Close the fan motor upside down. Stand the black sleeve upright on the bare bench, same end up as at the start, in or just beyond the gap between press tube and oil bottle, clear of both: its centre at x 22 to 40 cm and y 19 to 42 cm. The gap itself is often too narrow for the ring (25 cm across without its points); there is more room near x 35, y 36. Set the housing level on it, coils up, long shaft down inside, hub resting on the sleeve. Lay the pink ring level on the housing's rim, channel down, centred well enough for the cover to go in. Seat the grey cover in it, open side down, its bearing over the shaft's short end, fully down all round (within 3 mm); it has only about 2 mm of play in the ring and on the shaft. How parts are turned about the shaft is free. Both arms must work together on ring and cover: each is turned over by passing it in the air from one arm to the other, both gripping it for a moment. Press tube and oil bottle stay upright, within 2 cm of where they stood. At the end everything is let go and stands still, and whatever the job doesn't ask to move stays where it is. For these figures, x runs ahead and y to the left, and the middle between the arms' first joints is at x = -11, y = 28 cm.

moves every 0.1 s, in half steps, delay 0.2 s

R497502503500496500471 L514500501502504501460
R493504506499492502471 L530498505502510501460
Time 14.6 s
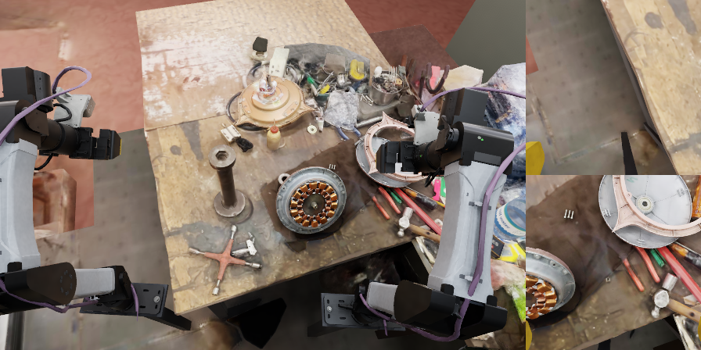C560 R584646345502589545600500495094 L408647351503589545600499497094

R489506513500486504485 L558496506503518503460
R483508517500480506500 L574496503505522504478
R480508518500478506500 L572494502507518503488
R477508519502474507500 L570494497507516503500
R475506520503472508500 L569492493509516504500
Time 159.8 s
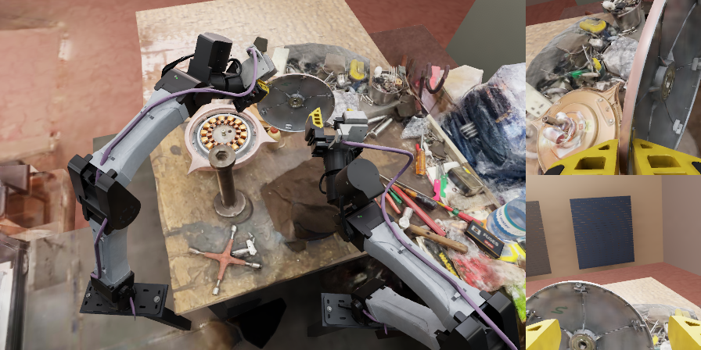C560 R541624363497479598600507504060 L505642395571551549543523413007

R450612491446452468500 L449396488568524492494
R440606506447452466500 L449404488568522492494
R432592514450452468500 L449406487568522492494
R428582523454452469500 L452414485570524491494
R430586526455452467500 L454418486570524491494
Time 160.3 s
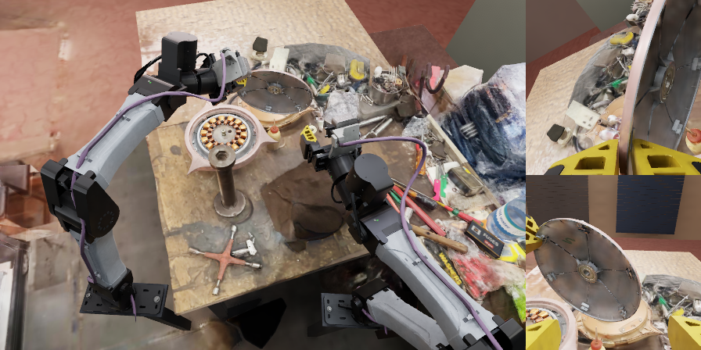C560 R534633361468500595595495532060 L490638401574537556534552421007

R432588525454452469500 L455424484573526490494
R436586522456452470500 L454428480573526490494
R440584517456450474500 L453430471575526491494
R444582512458450477500 L453430462576526493494
R450582506458452481500 L454428452577526496494
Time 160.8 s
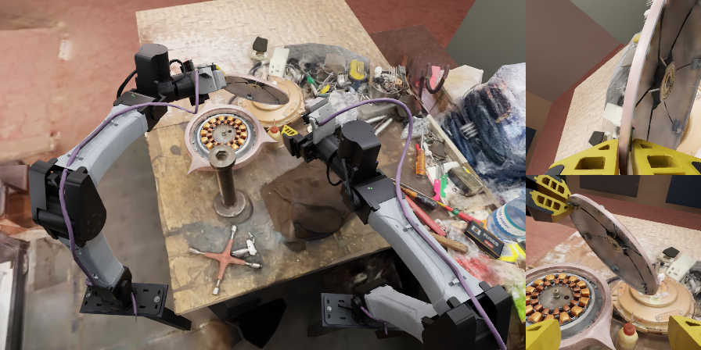C560 R522638368445520581581490558061 L477642406578523559527572436007

R454580501459452484500 L455428444576526498494
R467574496462462487500 L455434435577524500494
R476566491465470491500 L454440430576522504494
R487558484471480491500 L456450425575522506494
R494550487475486492500 L458456421574520510494
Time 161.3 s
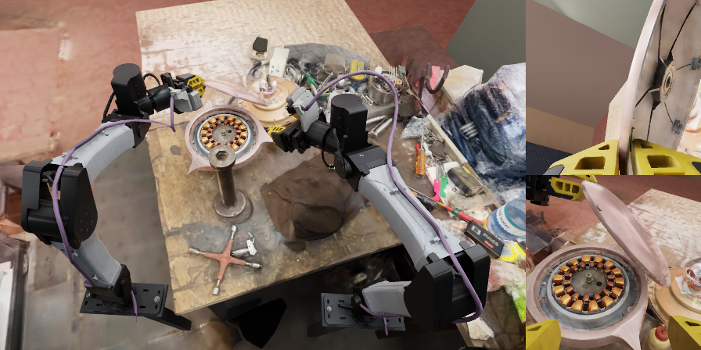C560 R513643373428533561563493577061 L464646405582507557521589459007

R500548489478492491500 L462462416569518510494
R502546494478496491500 L470466417563516510494
R501548496478498491500 L485458430551514507494
R501548496478498491500 L494462438541512505494
R501548496479498494500 L501466442533510504494
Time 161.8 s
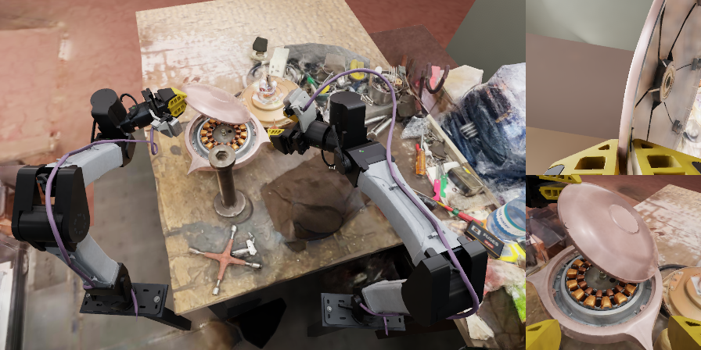C560 R512644371425535556558495581061 L453650396586495552514598486007

R503548497479498494500 L500476446526506504494
R501548496480498492500 L499482452519504501494
R503548497480498492500 L500482461515502500494
R503548497480498492500 L501482466512502498494
R503548497480498492500 L502480468512502498494
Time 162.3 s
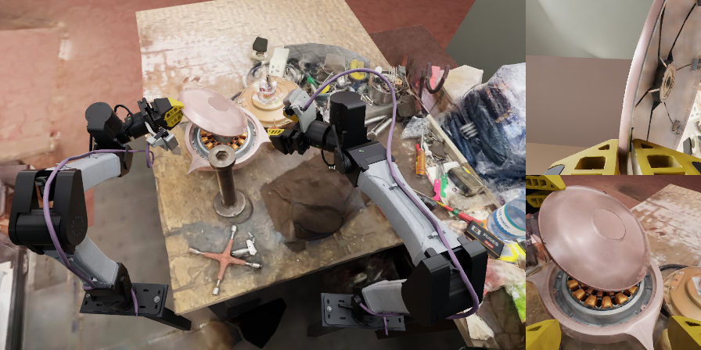C560 R512644371425535556558495581061 L452652390588492547510599498007

R503548497480498492500 L501478470509502499494
R503548497479498494500 L500480472507502498494
R503548497477498493500 L500482472507500498494
R503544497480500492500 L501480475507500498494
R504536495481500493500 L502476477507500498494
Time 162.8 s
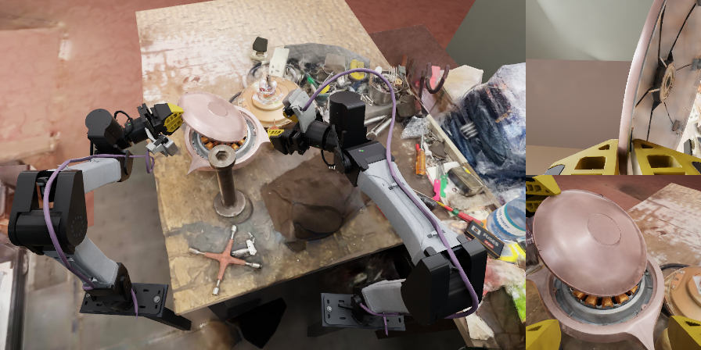C560 R512645371424536555557496582061 L452654387588491546510599500007

R504532495485500494500 L501472481507500498494
R501532496485500494500 L503470482507500498494
R501532496485500494500 L503472482505500498494
R501532496485500494500 L503474482505500498494
R501532496485500494500 L502474484
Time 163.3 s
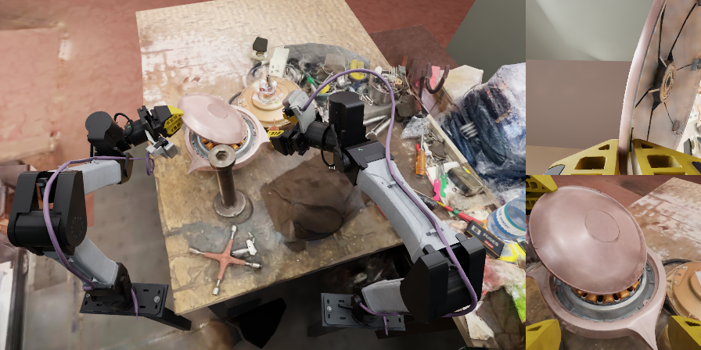C560 R512646372425537554557497582061 L452654386588491546510600500007

R503532497485500494500 L502474484
R503532497485500494500 L502474484
R502530494487500495500 L502474484
R502524494487500495500 L502474484
R502522494489500496500 L501476486
R501522496489500496500 L502484490
R503522497489500496500 L501496496
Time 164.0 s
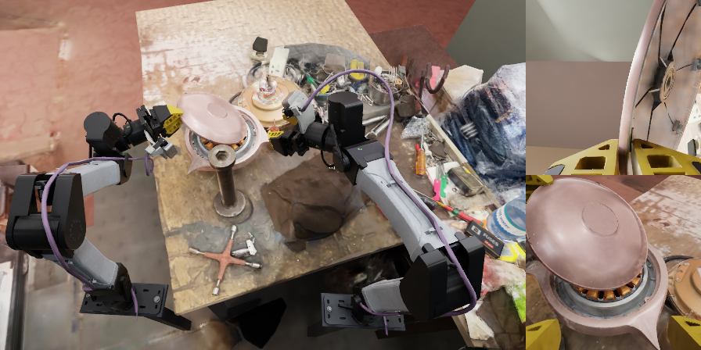C560 R512647371425539553557498582061 L452652385588490546510599503007

R503522497489500496500 L502506501
R501522496489500496500 L501508503
R501522496489500496500 L501506503
R501522496489500496500 L501506503
R501522496489500496500 L501506503
R501522496489500496500 L501506503
R503522497489500496500 L501506503
R503520497491500496500 L501506503
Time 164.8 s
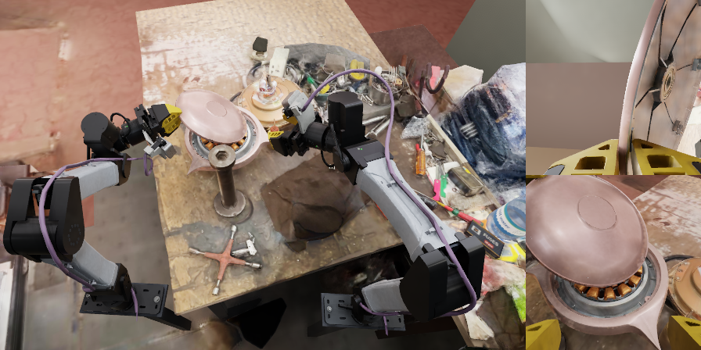C560 R512647371425539553557498582061 L452650384588489546510599504007

R501514496494500498500 L501506503
R501510498 L501506503
R501508498 L501506503
R503508499 L499506502
R501508498 L498516499
R501508498 L499524497
R501508498 L500530496
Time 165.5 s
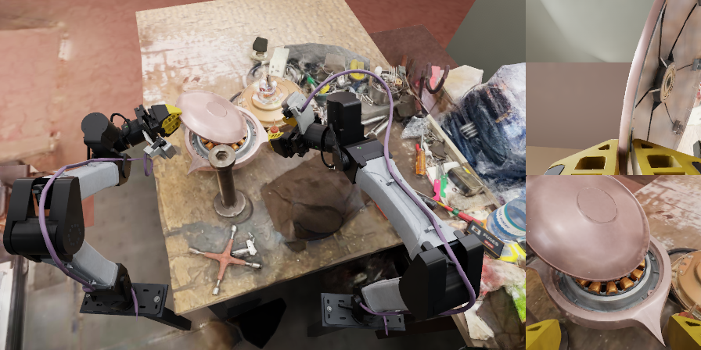C560 R512649371425541552557500582061 L452651384588489546511599503007

R503508499 L499530497499498497494
R501508498 L497526501
R501508498 L499524504
R503508499 L498520506
R501508498 L498516506
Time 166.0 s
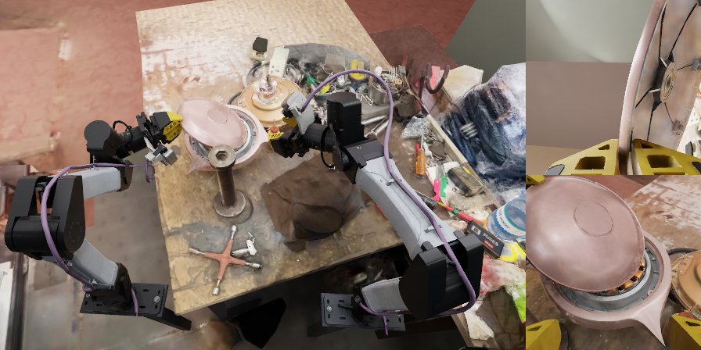C560 R512649371425541552557500582061 L452655382588489546511599502007

R501508498 L498518506
R503508499 L498520506
R503508499 L497518507
R503508499 L499516508
R503508499 L499512508
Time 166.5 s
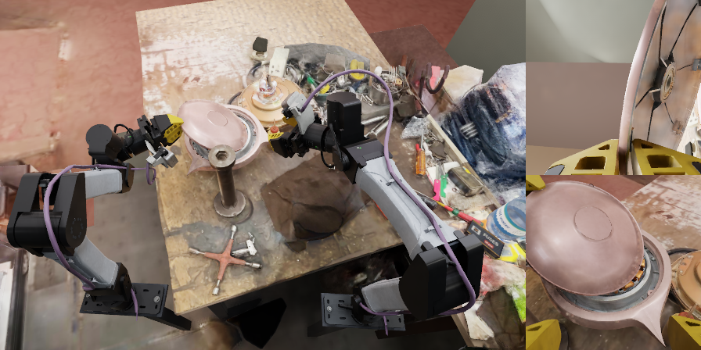C560 R512649371425541552557500582061 L452657382588488546512599503006

R501508498 L499510508
R501508498 L497512507
R501508498 L497512507
R501506498 L497512507
R501508498 L499512508
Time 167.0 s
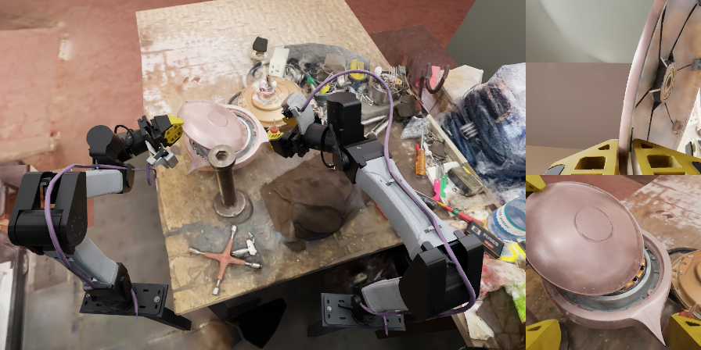C560 R512649371425542552557500582061 L452657382588488546512599503006

R501506498 L499512508
R503506499 L499512508
R501506498 L498512510
R501506498 L498512510
R501506498 L497510507
R501506498 L498504506
R501506498 L498504506
R501506498 L498504506
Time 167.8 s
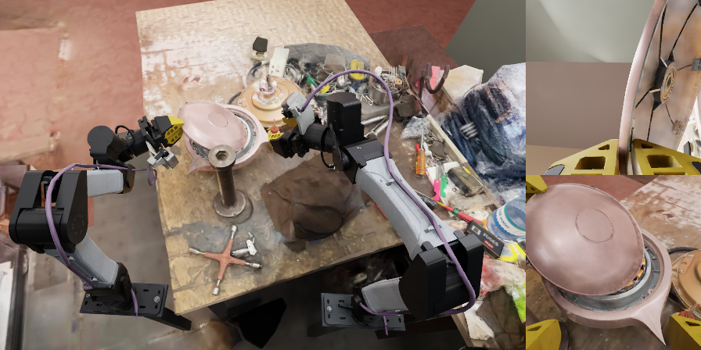C560 R512649371425542552557500582061 L452658382588488546512599503006

R501506498 L498506506
R501506498 L498504506
R500506500 L498504506
R502506501 L499504504
R500506500 L500504504
R500504500 L500504504
R500506500 L500504504
R500504500 L499504504
R502504501 L499504504
R500504500 L499504504
R500504500 L499506504
R500504500 L499504504
R500504500 L499504504
R500504500 L493502497500500500526
R500504500 L486500492500500500526
L484508492497500503519
R500504500 L486522492491500505500
L487532490491502507500
L487540489491502512500
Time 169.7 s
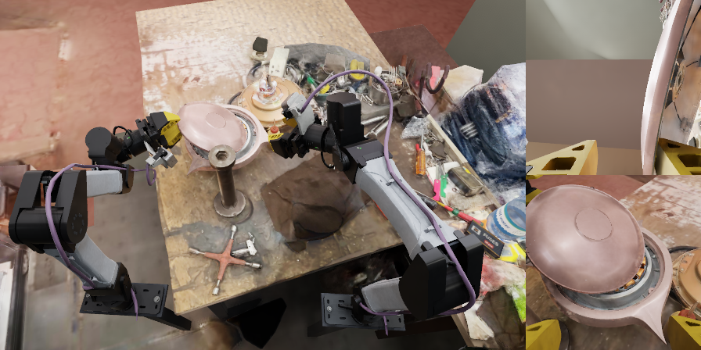C560 R512650371426542552557500582061 L451658382587487548512599505031

L488546487490502513500
L491552486490504515500
L491554484489504517500
L493556484489504517500
L494556483489506517500
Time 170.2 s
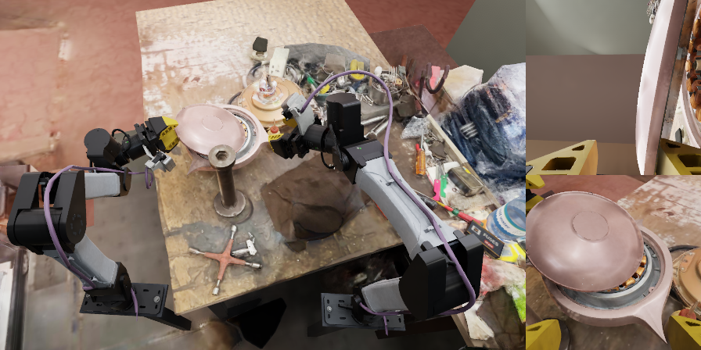C560 R512650371426542552557501582061 L448663382586493550507600502031

L496556483490506515500
L498554482489506513500
L498550482489506511500
L500546483490508509500
L500542483491508505500
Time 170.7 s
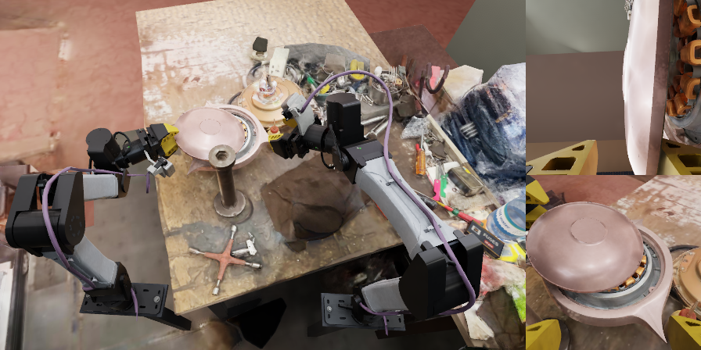C560 R512650371426542552557501582061 L447671382585501552499600499031

L503538486492508503500
L508540490493506502500
L507534492493506502500
L512530492493508502500
L514526492493508502500
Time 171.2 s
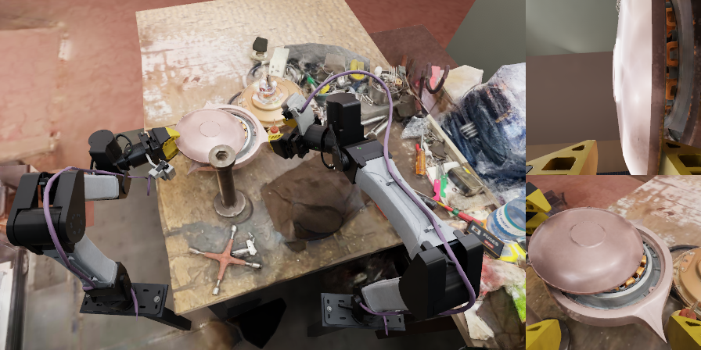C560 R512650371426542552557501582061 L447675382585504552497600498031

L517526494495508502500
L521526495495508502500
L519522495496508500500
L516518493496508500500
L511516494496508500500
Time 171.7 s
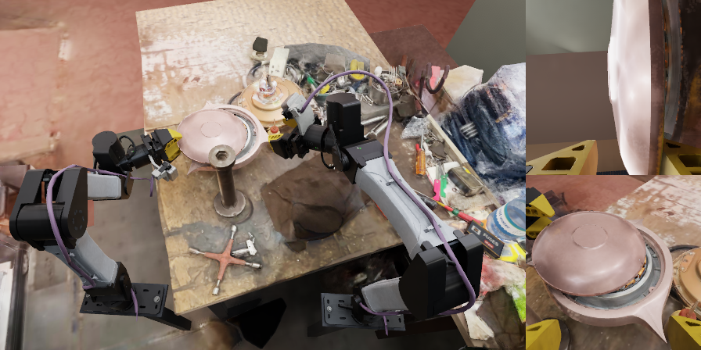C560 R512650371426542552557501582061 L448677382585504552497600497031

L510514491494508500500
L510516491494508500500
L510516491494508500500
L510516491493508502500
L508516490491508501500
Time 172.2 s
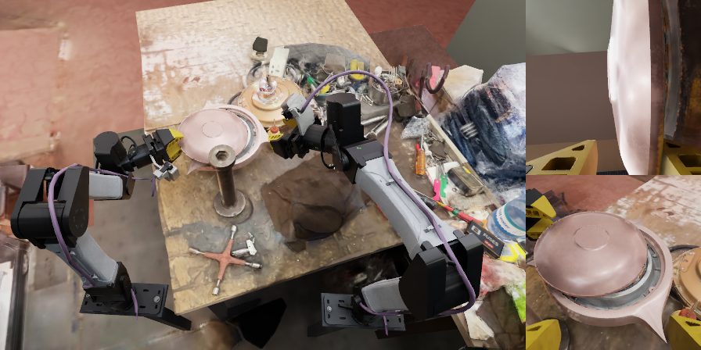C560 R512650371426542552557501582061 L448677383585504552497600499031

L508518490491508501500
L508518490491508501500
L508516490491508501500
L508516490491508501500
L508518490491508501500
L508516490491508501500
L508516490491508501500
L508516490491508501500
L508516490491508501500
L508516490493508502500
L507514492494508500500
L507510492496506500500
L507508494498506499500
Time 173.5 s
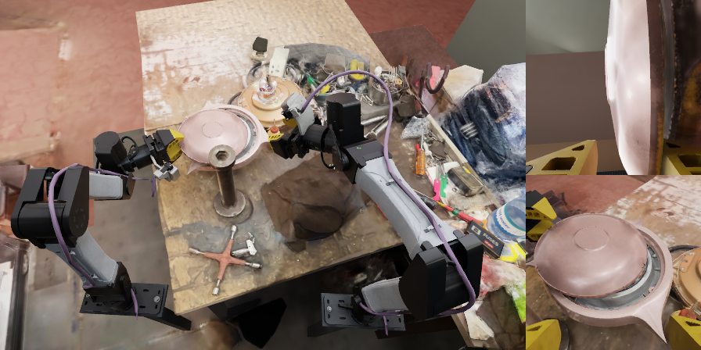C560 R512650371426542552557501582061 L448678383585505552496600497031

L507508494498506499500
L507508492498506499500
L507506492498506499500
L507506492498506499500
L507506494498506499500
L507506494498506499500
L505506493498506499500
L503508493
L498508493498504499500
L494510493500502500500
L490512492
L491516490
L489520489498502499500
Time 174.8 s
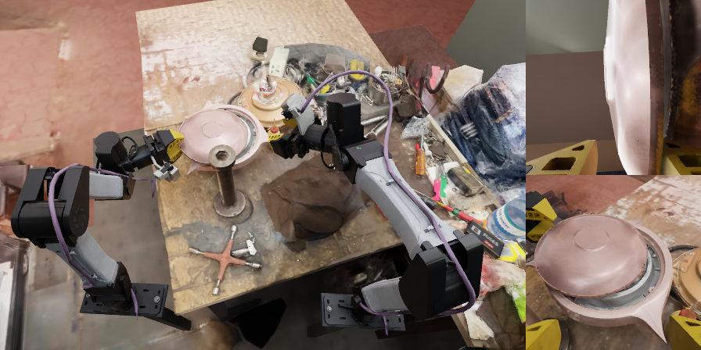C560 R512650371426542552557501582061 L448678383585505552496600496031

L489524489
L489524489
L492524488
L487522484
L480518479
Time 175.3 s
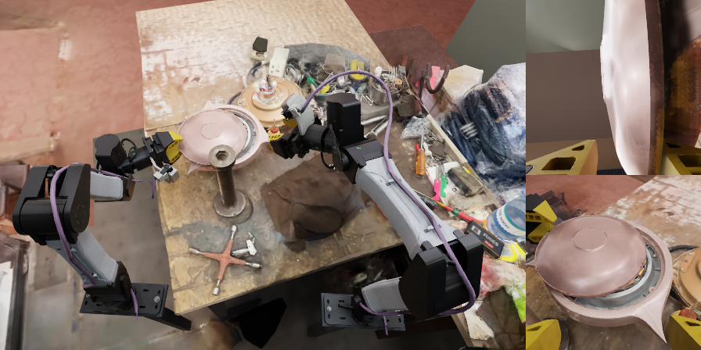C560 R512650371426542552557501582061 L447680383585505553496600497031

L471516476
L467514474
L473510475
L482508476500506500500
L492500477497506501500
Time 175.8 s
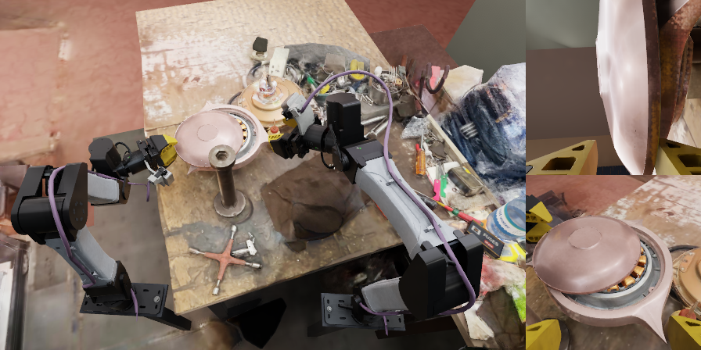C560 R512650371426542552557501582061 L443682381584505554497600496031

L495494481494504500500
L496480483486500499500
L496470483478498496500
L494464487472494495500
L492464493464490492500
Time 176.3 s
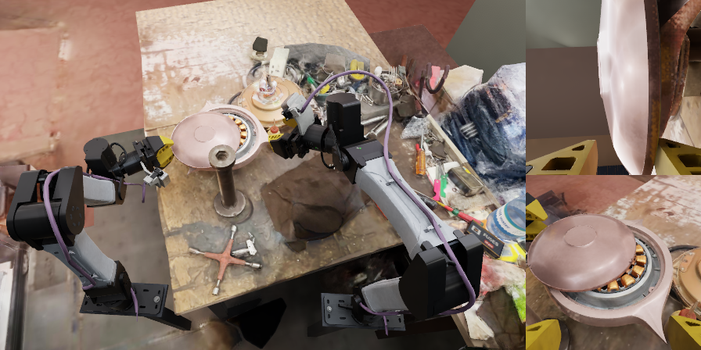C560 R512650371426542552557501582061 L441680379584506554497600494031

L492462499460488493500
L494462500456488491500
L499470504451488489500
L504478506445488487500
L512492513441488486500
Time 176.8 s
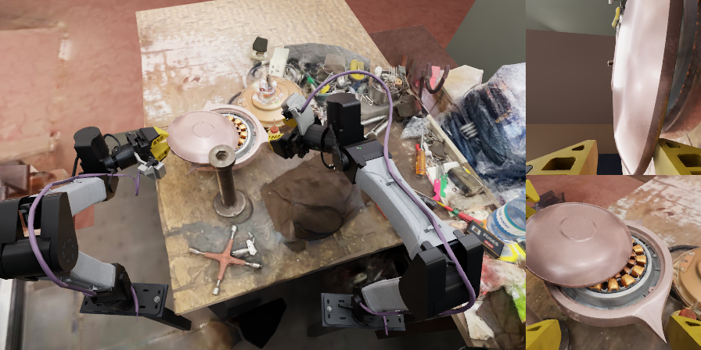C560 R512650371426542552557501582061 L440671379580513559499598479031

L519498516440488483500
L524500516440488483500
L526500517437486484500
L526504517437484484500
L526508515435484485500
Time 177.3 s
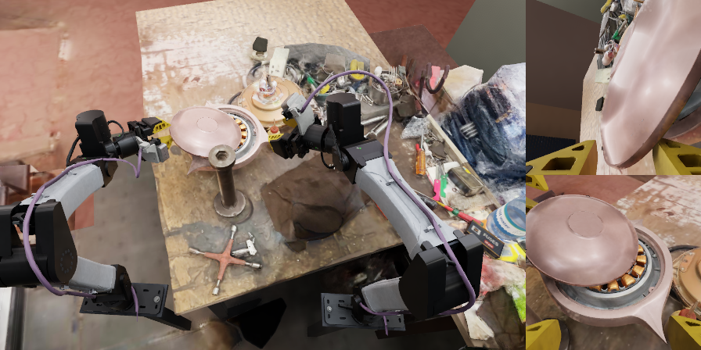C560 R512650371426542552557501582061 L442667383576525559508587452031

L525512508435482485500
L526512504436482488500
L527508498438482489500
L525506497437480490500
L523508490436478492500
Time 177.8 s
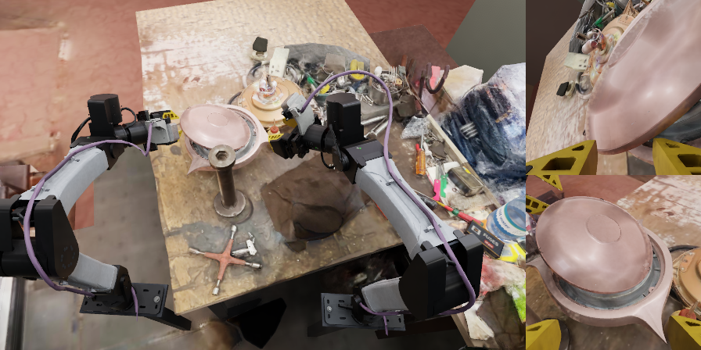C560 R512650371426542552557501582061 L448666386572540557519567428031

L522520483433476495500
L521532480431476496500
L523536481431476496500
L524546488431478495500
L523550490436480494500
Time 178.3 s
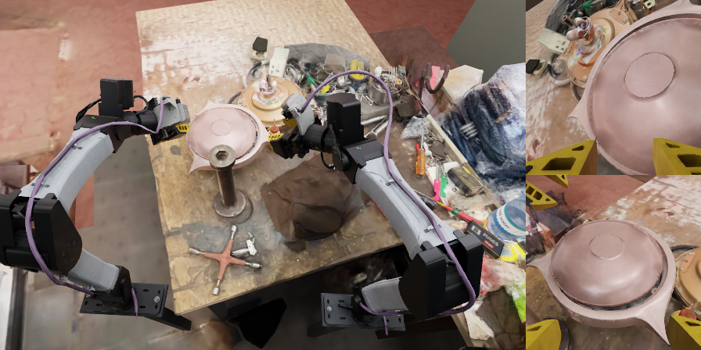C560 R512650371426542552557501582061 L453663387567554551531543415031

L519546490446484494500
L515542489455486495500
L514532491463488496500
L516526493467490496500
L515526495470492495500
